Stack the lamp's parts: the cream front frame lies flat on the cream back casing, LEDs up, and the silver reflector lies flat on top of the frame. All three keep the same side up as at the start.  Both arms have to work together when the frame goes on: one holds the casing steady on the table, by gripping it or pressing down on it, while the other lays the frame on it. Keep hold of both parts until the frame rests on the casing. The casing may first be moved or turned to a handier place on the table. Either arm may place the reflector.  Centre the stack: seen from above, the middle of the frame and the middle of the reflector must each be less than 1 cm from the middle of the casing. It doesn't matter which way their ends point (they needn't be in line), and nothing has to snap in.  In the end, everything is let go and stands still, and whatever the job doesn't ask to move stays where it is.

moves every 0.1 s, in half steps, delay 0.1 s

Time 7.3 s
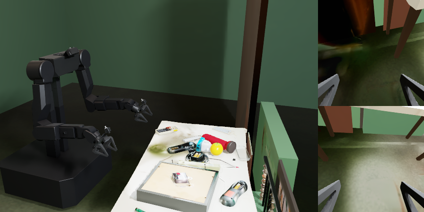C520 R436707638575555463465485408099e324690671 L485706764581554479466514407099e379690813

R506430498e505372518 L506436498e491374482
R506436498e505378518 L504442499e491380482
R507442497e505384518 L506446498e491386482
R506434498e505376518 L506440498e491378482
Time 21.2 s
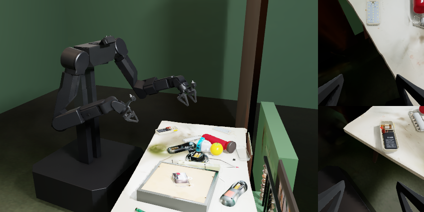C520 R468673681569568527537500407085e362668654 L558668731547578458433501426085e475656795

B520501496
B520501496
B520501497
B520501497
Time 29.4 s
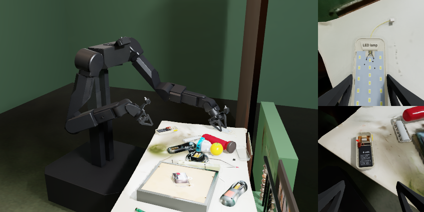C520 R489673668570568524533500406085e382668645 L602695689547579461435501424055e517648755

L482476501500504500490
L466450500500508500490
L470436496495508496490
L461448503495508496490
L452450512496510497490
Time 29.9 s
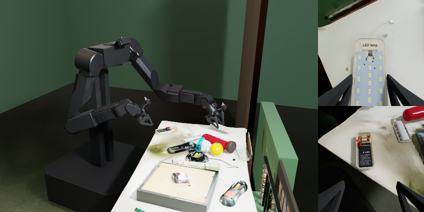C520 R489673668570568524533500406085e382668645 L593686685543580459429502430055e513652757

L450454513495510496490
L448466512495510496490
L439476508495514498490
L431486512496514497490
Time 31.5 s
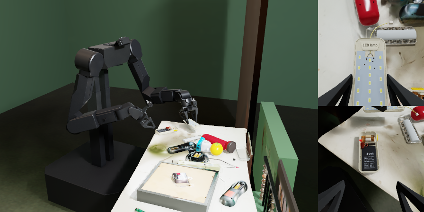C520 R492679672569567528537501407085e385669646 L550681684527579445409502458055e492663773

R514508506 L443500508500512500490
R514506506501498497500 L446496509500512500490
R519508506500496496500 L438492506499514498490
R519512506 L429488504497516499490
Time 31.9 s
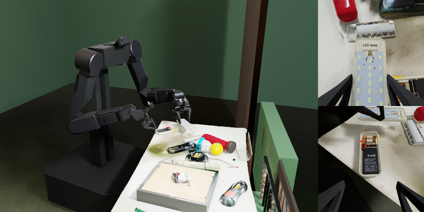C520 R494682674569565530539501408085e386669646 L539681684523579443406502466055e488664776

R515508503 L443500508501512502490e487496530
R514504504 L458496507500510500490e495492528
R514504504499498498500 L462494509499510498490
R514502504 L458492507498508501490
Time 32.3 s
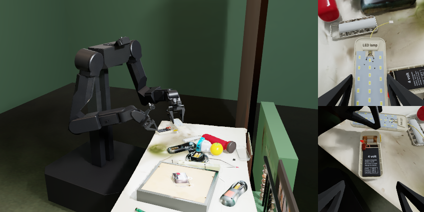C520 R495684675569566530539501408085e387670646 L530681684519579442404502472055e485664779

R514500501499498498500 L460498506499508503490
R513500502 L468496504498508501490
R512500501 L473494505
R512500501499498498500 L474496507500504500490
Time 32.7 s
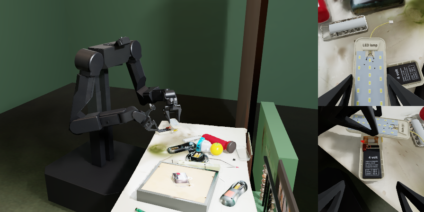C520 R496685675569566531540501408085e388670646 L524681684516579441403502476055e484664780

R512498501 L476496506500506500490e504490520
R512498501 L478496505e507490521
R510498501 L481496510
R510496501 L488494507
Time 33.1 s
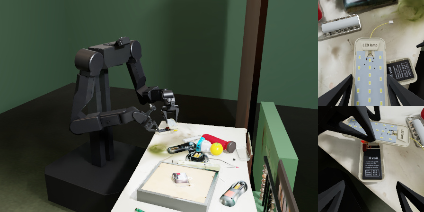C520 R497686675569565532541501409085e389670646 L521681684515579441402502479055e484664782

R509496500 L489496506
R509494500 L493498508
R508494498 L493498508
R508494498 L493498508
R506496499 L493498508
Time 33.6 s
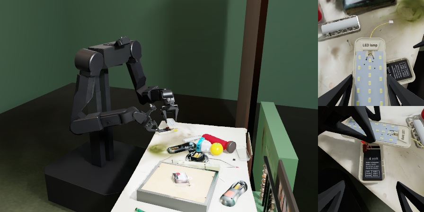C520 R497685675569565531541501409085e389670646 L520681684515579440402502479055e483664782

R504498500 L497498506
L498498505
hold
hold
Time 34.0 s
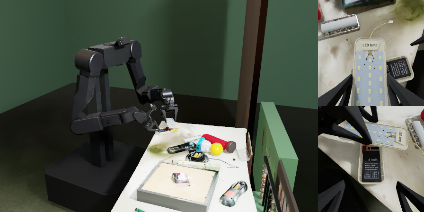C520 R498685675569565531541501409085e390670646 L520681684514579441402502479055e483664783

hold
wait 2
R509512504501500497500
R515524508
R514528509
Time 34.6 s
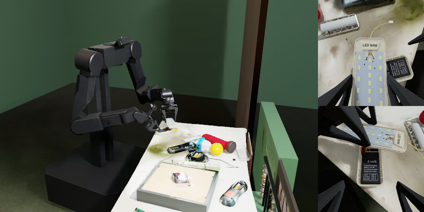C520 R500688676570564531541500409085e391670646 L520681685514579441402502479055e483664783

R510524506
R509518504
R507516505
R507514505502498499500
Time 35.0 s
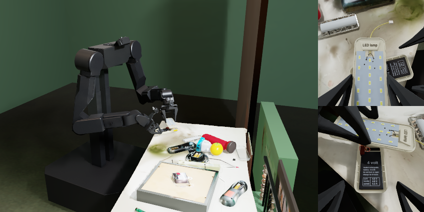C520 R502691677570564532541500409085e392671647 L519681685514579441402502479055e483664783

R505510502
R504512498
R504512500
R503512501
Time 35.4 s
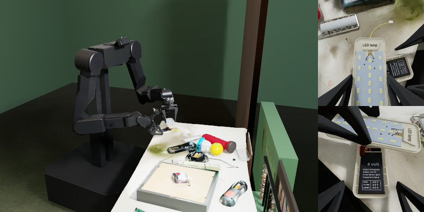C520 R503693677570563532542500409085e393671647 L519681685514579441402502479055e483664783

R501506502500500500484
R501502502500500500484
R500500500500500500493
hold
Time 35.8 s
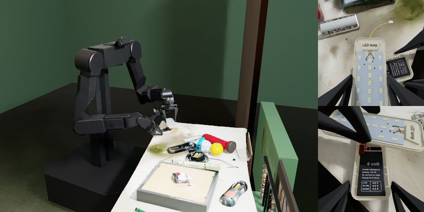C520 R503694678570563532542500409069e393671647 L519681685514579441402502479055e483664783

hold
hold
R500498500500502500476
R500498500500500500476
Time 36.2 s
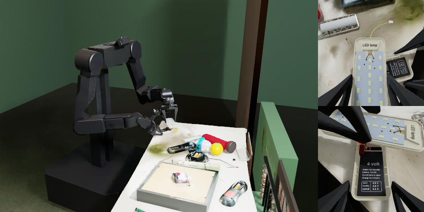C520 R503694678570563532542500409058e393671647 L519681685514579441402502479055e483664783

R499498503500500500487
R500498500500500500490
R498498501500500500490
R500498500500500500490
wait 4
R502500499 L493508492500502500490
R504500500 L491514487
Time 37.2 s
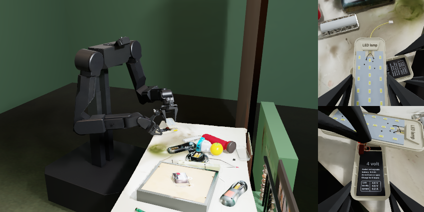C520 R503694678570563532542500409055e394671647 L520681684514579440402502479055e483664783

R505500497 L488520486
R508500498 L486524487
R507502496 L485522485
R507502496 L487520484
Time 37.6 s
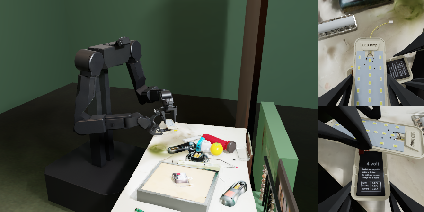C520 R504694677570563532542500409055e394671647 L518683683514579440402502480055e482664783

R507502496 L492522489
R509504495 L490524490
R509504495 L491520491
R505504497 L491514491
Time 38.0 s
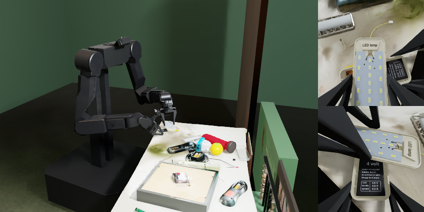C520 R505694677571563532542499409055e395671646 L517685682514579440402502480055e481665782

R502504499 L493508492
L493508492
R501504497 L493508492
R501504497 L495508491
R501504497 L495504496
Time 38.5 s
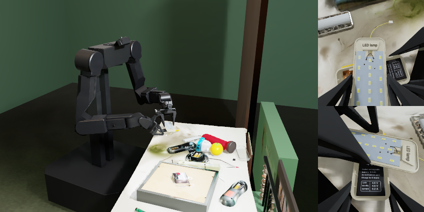C520 R506694677571563532542499409055e396671646 L517686681514579440402502480055e481665782

L499502498
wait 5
L501504502
L499510503
L497514504
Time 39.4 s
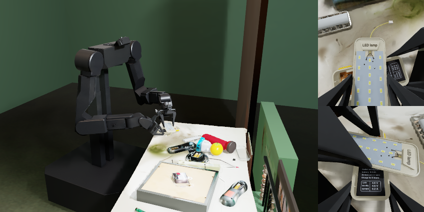C520 R506694677571563532542499409056e396671646 L517687681514579440402502480055e480665781

L497514506
L500510504
L502508504
L502508504
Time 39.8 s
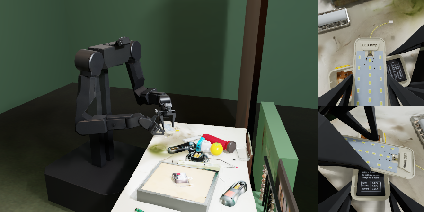C520 R506694677571563532542499409056e396671646 L516689681514579440402501480055e480665782

L500508504
L500508504
L500508504
L500508504
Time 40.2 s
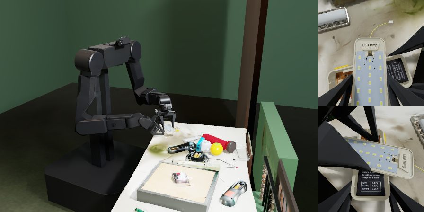C520 R506694677571563532542499409056e396671646 L516690681514578439402502480055e480665782

L500500500500500500490
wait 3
L500502500
L500504500
L500504500
L501504502
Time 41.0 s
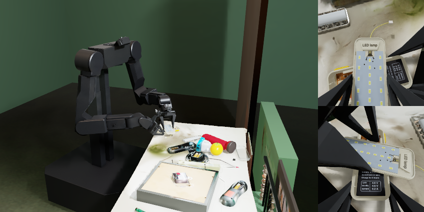C520 R506694677571563532542499409056e396671646 L516690681514578439402502480055e480665782

L501504502500500500523
L501504502500500500523
L499504503503500501516
L497502504
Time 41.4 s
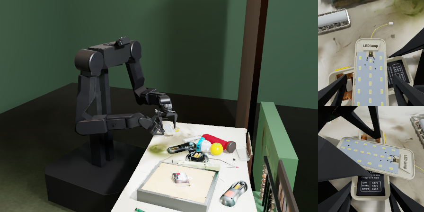C520 R506694677571563532542499409056e396671646 L517690681514577438402502479074e480665782

hold
hold
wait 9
L496478509
L494454514
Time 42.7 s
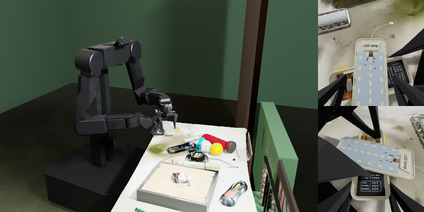C520 R506694677571563532542499409056e396671646 L516690682514579441402502479075e480665782

L494442535
L495440555491500496500
L501456570495498496500
R497502499500500500525 L498462572
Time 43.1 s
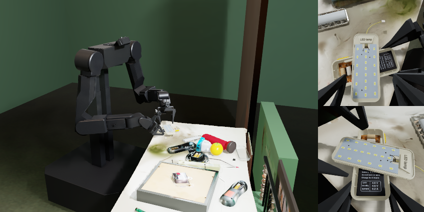C520 R506694677571563532542500409059e396671646 L513683691512579440402500481075e478662791

R497502499500500500525 L496456568495500496500
R497498499500500500518 L499460569495500496500
R498494501 L497462570
R498494501 L497460570
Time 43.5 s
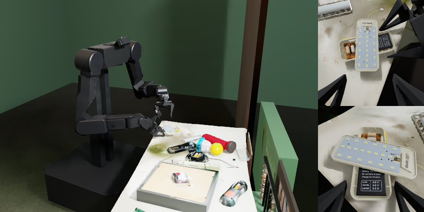C520 R506695677570563532542500409079e396671646 L511679702511578439402499480075e475656802

R498494501 L493460567
R485474494 L495460566497502495500
R470456487 L493458567495502496500
R467448481499500498500 L496462568
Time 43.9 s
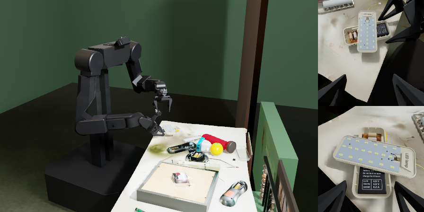C520 R504691676570564533542501409079e396671646 L508674715511577438402499481075e471649814

R491458471496500505500 L499470539
R525456466497500506500 L503476510
R535460472 L504480498
R559468470495500496500 L505480497495502496500
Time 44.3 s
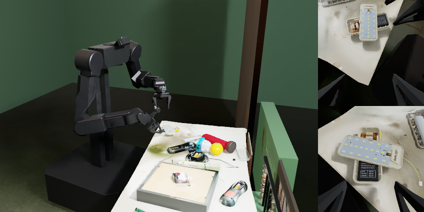C520 R505685670566568531542500409079e400670642 L508673720511578439402499481075e469643820

R562490480496498505500 L505480497
R581490477497498506500 L506482499
R560486486 L504486500
R553492489499498503500 L503492501
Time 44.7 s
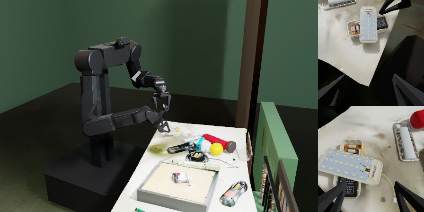C520 R516682666564571529542499409079e411670639 L508671720512577437402500481075e469643820

R555502488499498507500 L502494499
R581494481497498506500 L500496500
R561484487
R554492491499498503500
